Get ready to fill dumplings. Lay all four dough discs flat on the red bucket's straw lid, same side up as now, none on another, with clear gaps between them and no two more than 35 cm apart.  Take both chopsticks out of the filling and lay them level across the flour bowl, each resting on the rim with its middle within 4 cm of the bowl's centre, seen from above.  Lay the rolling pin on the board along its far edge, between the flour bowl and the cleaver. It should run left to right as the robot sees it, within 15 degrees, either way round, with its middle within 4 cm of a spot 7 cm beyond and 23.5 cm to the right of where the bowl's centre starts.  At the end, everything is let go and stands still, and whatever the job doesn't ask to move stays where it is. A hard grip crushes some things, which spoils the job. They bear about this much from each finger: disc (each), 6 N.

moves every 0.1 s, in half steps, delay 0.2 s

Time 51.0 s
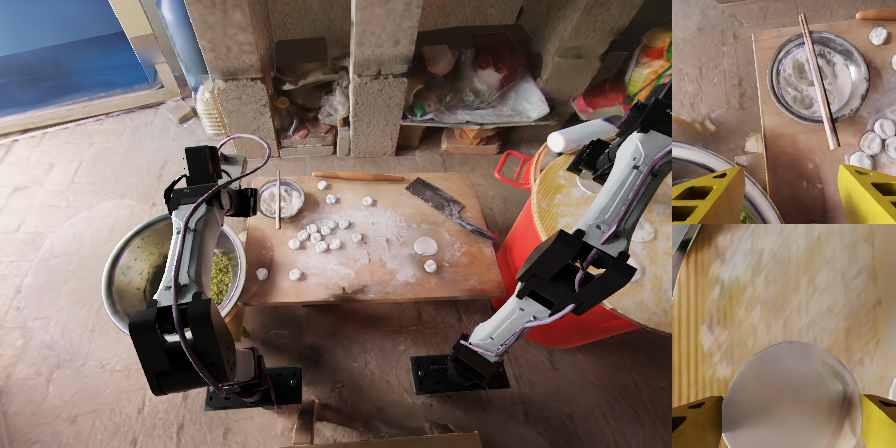C558 R637644365536588530569497427067 L444668370508578562600495494048

R501558514495494510500
R499548514498496508500
R499532512500496506514
R497526510500496506514
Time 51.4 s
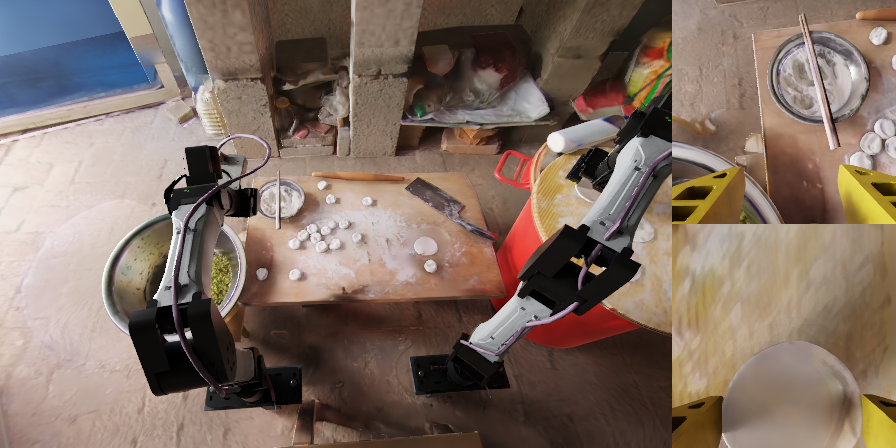C558 R637651365533590528570497428067 L444668370508578562600495494048

R496516508500496504509
R494516508500496506500
R494516506500496506500
R494516506500496506500
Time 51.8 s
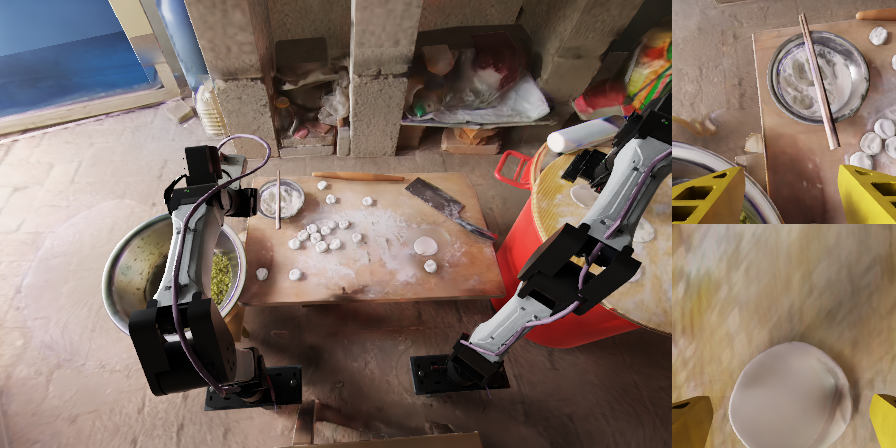C558 R638652366533590528570497428080 L444668370508578562600495494048

R494516504500496506500
R494514502
R498508502
hold
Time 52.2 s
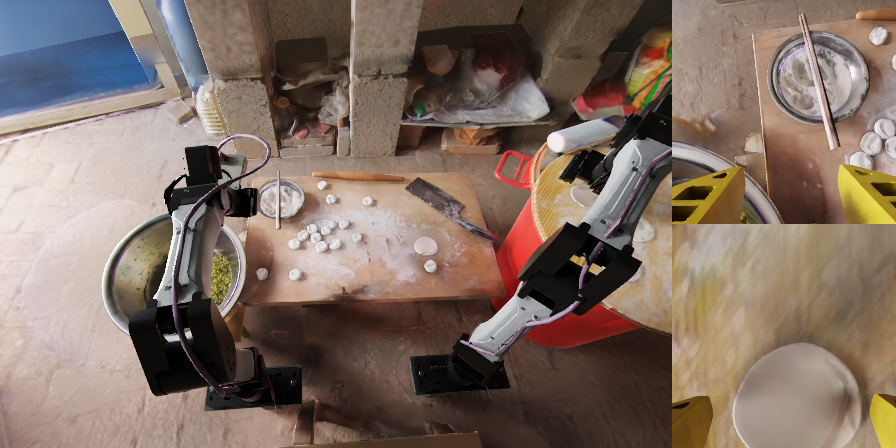C558 R637654366531591529571499430080 L444668370508578562600495494048

hold
hold
hold
R500490496502502498500
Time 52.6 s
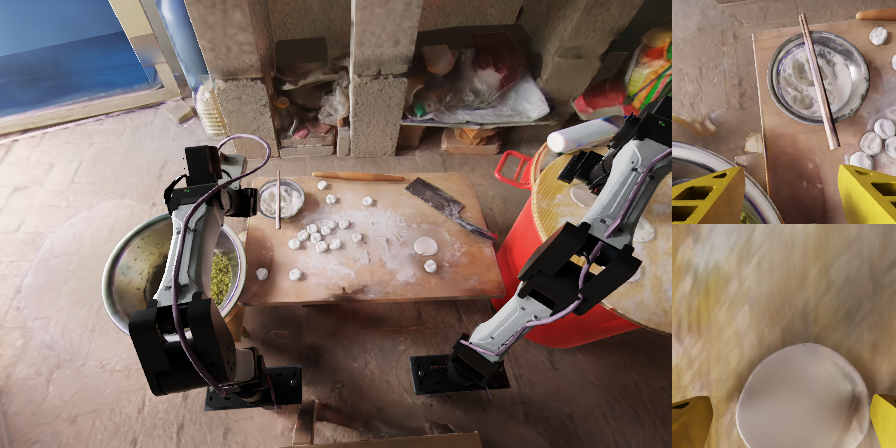C558 R637654367530591529571499430080 L444668370508578562600495494048

R498478494504502496500
R492456496506502494500
R486432499508502492500
R442426501508500494500
R398438502504498496500
R352468499496496502500
R337474490
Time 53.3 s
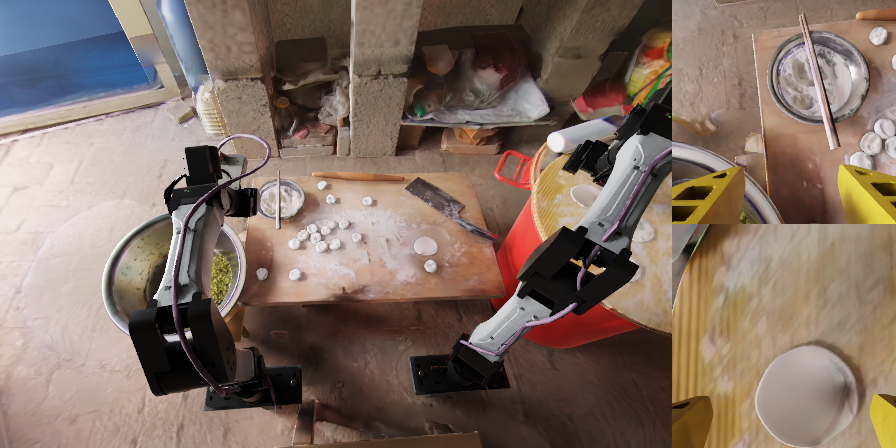C558 R631645369532588535573500432080 L444668370508578562600495494048

R341488481494506502500
R349498481494508500500
R361528480492510500500
R369550484494512498500
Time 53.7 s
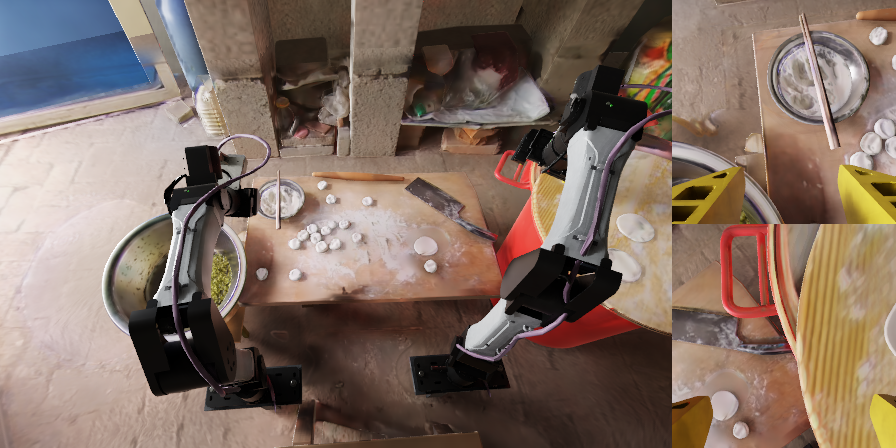C558 R601642372527589537579501439080 L444668370508578562600495494048

R393582486496512498496
R412596495502512496500
R440612504508512496500
R455618513512512495500
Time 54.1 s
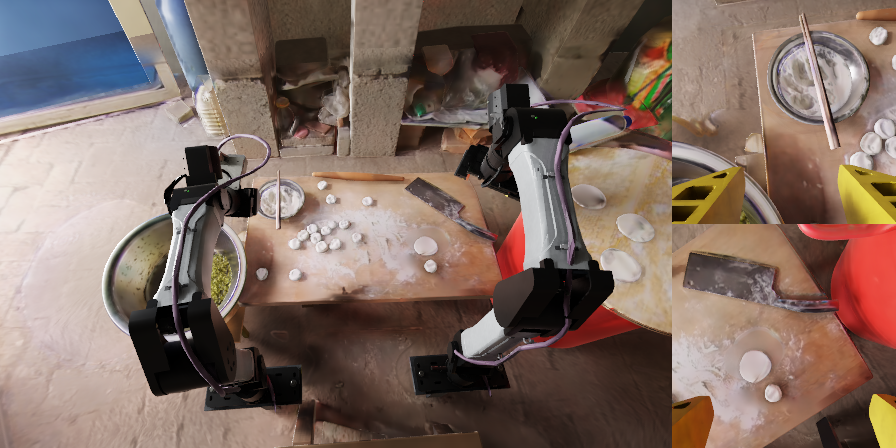C558 R578656369524592529582497443077 L444668370508578562600495494048

R467624520516510495500
R470624528518508497500
R470616530520504497500
R470606532520504497500
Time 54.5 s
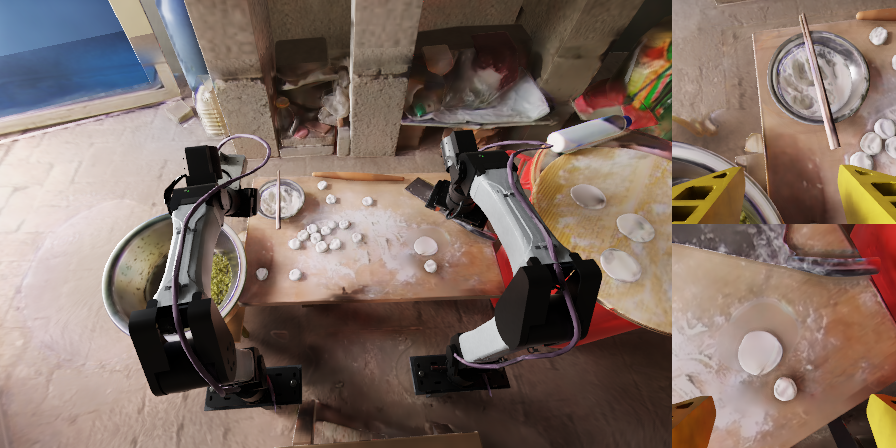C558 R570682366525593525582494443077 L444668370508578562600495494048

R474590534518504497500
R478584533516504497500
R486564529514504497500
R489550523512504495500
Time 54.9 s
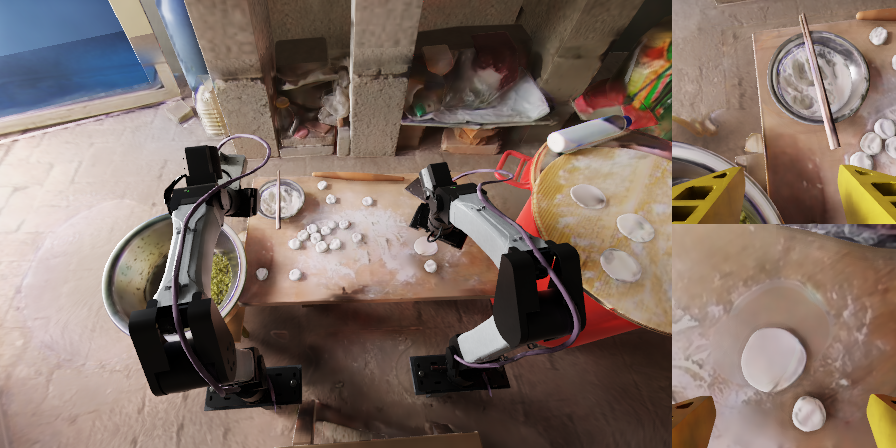C558 R565699368523593529583497444077 L444668370508578562600495494048

R497524518510504495500
R501510514508506496500
R506502508504506494500
R508502502502506494500
